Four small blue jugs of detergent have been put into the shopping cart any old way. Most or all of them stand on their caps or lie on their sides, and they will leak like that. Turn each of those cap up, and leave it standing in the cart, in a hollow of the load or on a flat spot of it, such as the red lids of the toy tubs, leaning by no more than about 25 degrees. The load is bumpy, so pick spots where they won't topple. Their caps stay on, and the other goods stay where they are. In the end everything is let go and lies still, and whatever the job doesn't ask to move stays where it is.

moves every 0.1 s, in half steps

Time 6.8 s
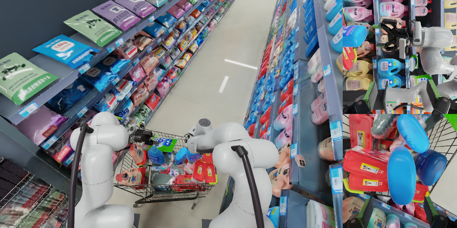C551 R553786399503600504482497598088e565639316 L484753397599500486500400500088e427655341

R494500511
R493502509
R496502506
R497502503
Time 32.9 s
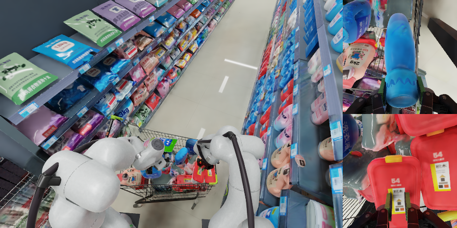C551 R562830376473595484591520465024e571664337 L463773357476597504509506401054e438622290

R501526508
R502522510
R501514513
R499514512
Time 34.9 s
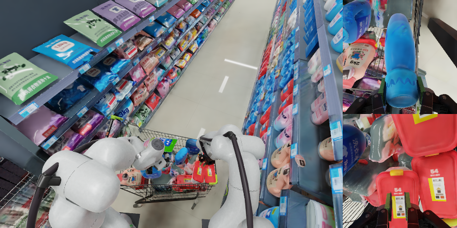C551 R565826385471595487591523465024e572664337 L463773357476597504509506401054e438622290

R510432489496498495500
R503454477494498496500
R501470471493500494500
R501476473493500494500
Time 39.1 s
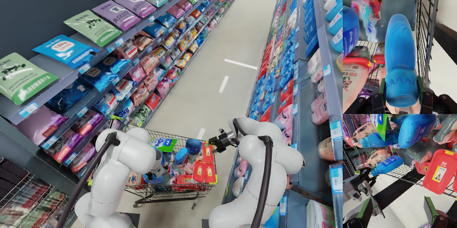C551 R567778393420559484561578482088e597652324 L463809359481598504505505400053e460642322

R476436556516494556500 L497522488
R477436558517494558500 L496522486
R480434559517494558500 L495524485
R482432558519494557500 L495526485
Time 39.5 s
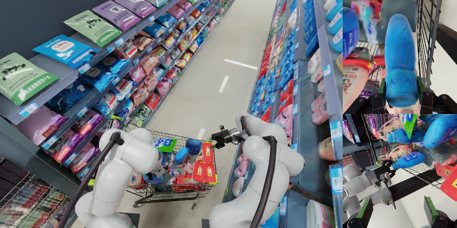C551 R566768398409537482540591488088e604660327 L463811360481598504505505400053e462644323

R483430560519494557500 L495522483
R483428562519494557500 L493516484
R483428562517494558500 L493510484499500498523
R485428561517494560500 L493506484501500497523
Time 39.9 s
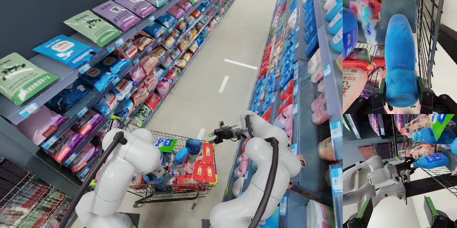C551 R565758403403514479516599494088e610671330 L463812360481598504505505400057e463645324

R487448549516498546500 L493504484501500497523
R491470539513500529500 L491506480499500498515
R490484528510502518500 L490506476
R490482522507504512500 L491508475
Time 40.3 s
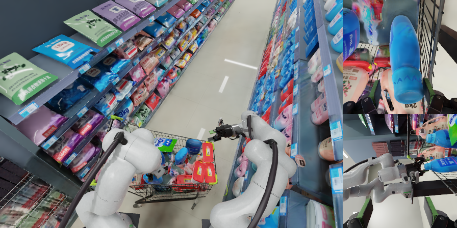C551 R565755407403503477504600497088e612680332 L463812360482598505505506400076e464645324

R486480519507504510500 L493490479
R486480517507504510500 L498470486
R488486512506502508500 L505438491499498498512
R492494508504502505500 L509410496499498498512
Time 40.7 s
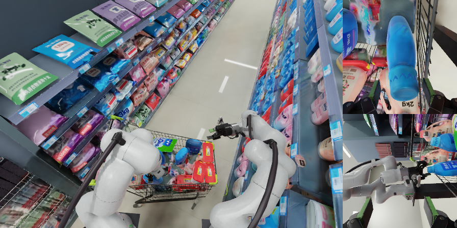C551 R564752408402500479501600499088e612680332 L464810358483598505505506400082e461643322

R495500504 L505402498498498501511
R496504502 L506392504498496501500
R498504501 L508392508499494498500
L509396507497492497500
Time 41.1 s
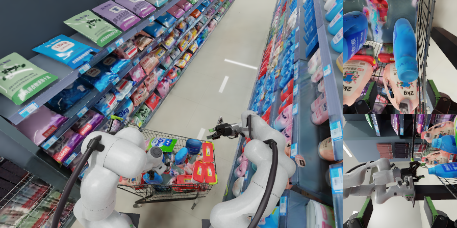C551 R564753409402499479499600500088e612681332 L467796360484599506508507401087e451633313

L523404514498488496500
L534414522498484495500
L536432522498484495500
L550454530498482495500
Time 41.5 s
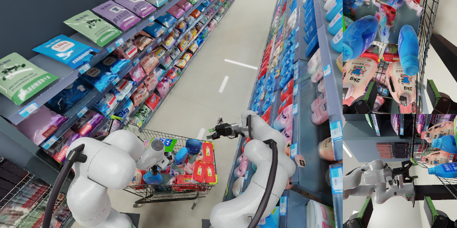C551 R564752409402499479499600500088e612681332 L472785364487599506517508402087e446627304

L561472541497478493500
L572484549497476493500
L579494555496474491500
L584506557496472491500
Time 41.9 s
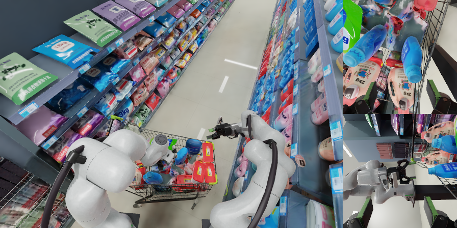C551 R564753409402499479499600500088e612681332 L481780370492599507528509404087e447627304

L590514557496470491500
L593520558494468492500
L597522558493468490500
L599520557493470490500
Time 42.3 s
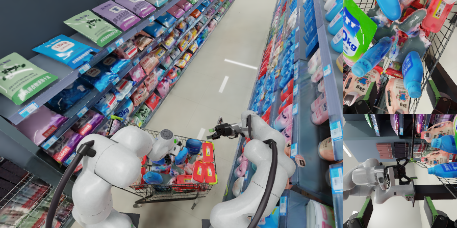C551 R564753409402500479500600500088e612681332 L492779379497600508542509410087e451630309

L602522558493470490500
L601526556493470490500
L596528554493470490500
L591540554493472490500
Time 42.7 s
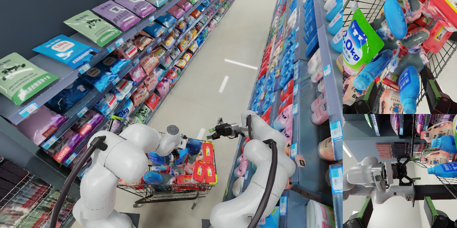C551 R564753409402500479500600500088e612681332 L504780387501600510555508417087e456635314

L588550556493472490500
L579554551493476490500
L571568552493476490500
L565580554495478489500
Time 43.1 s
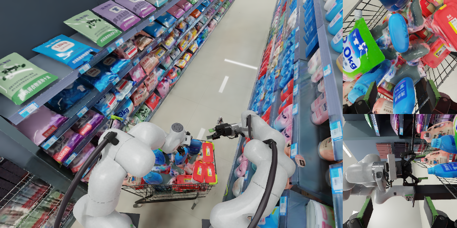C551 R564753409402500479500600500088e612681332 L513786395503599510565505424087e461642321

L561584554495480489500
L556594554498480490500
L554600553498482490500
L550598550498482490500
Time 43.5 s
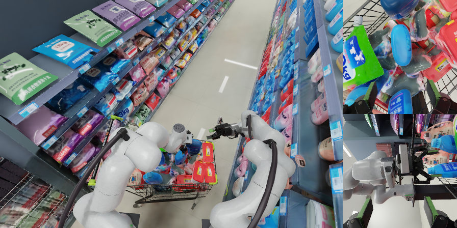C551 R564753409402500479500600500088e612681332 L518796401506599511571504430087e466651328

L541580539497486493500
L535574530495490493500
L529564522496494495500
L527560517496494495500
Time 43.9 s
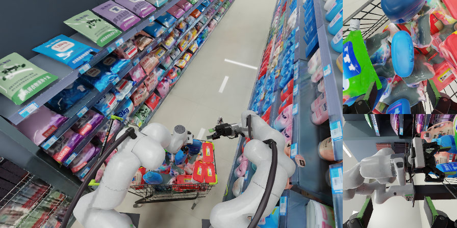C551 R564753409402500479500600500088e612681332 L520805405507599511573503432087e469659333

L525554513498494495500
L524550511498494495500
L522546510496496495500
L521542508496496495500
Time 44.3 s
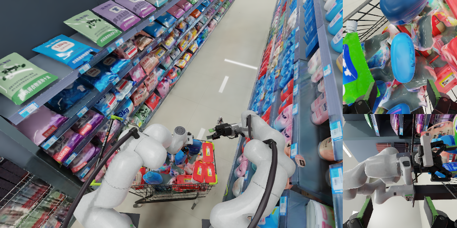C551 R564753409402500479500600500088e612681332 L521810406507599511574502432087e470663335

L520538506496496495500
L520538506496496495500
L519538505496496495500
L518532505496496495500
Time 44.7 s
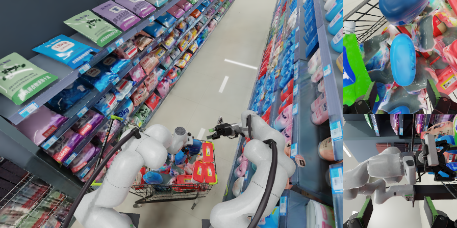C551 R564753409402500479500600500088e612681332 L522812407507599511574502433087e471665336

L517528504496496495500
L517522504496496495500
L516520502497496497500
L516518502497496497500
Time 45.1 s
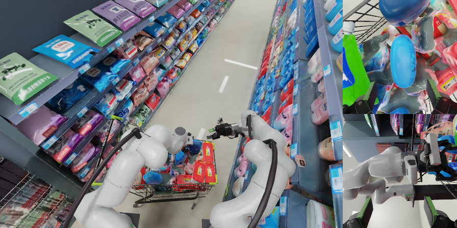C551 R564753409402500479500600500088e612681332 L522813408508599511575502433087e471667337

L513518501
L511514500
L506508499
hold
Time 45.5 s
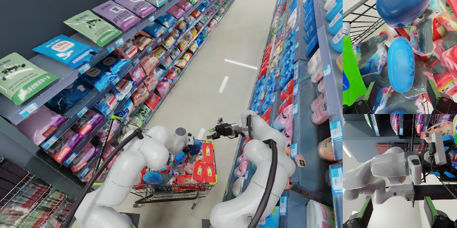C551 R564753409402500479500600500088e612681332 L524816408509599511575500434087e472669337

hold
L498494496
L496496495
L496496495
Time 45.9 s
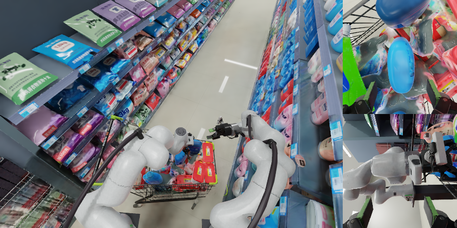C551 R564753409402500479500600500088e612681332 L524816408509599511575500434087e472670337

L496496495
L498496496
L498494496
L498494496
L499494498
L501506502493498503500
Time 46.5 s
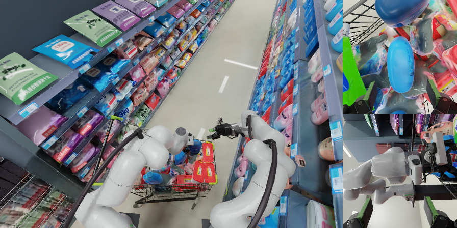C551 R564753409402500479500600500088e612681332 L524816408508599510575500434087e472670337

L504518505487498506500
L508540508485498506494
L513562514489500505494
L512580517495500502495
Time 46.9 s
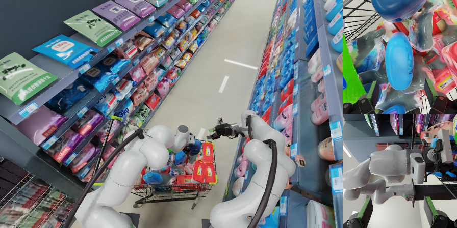C551 R564753409402500479500600500088e612681332 L524818407504600503575499434082e473672338

L511590515
L508586514
L509578516
L512568517
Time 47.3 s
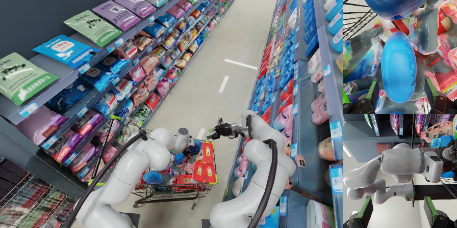C551 R564753409402500479500600500088e612680332 L524828407503600501575498434082e474680341

L512564517
L511550515
L508538514
L508526514
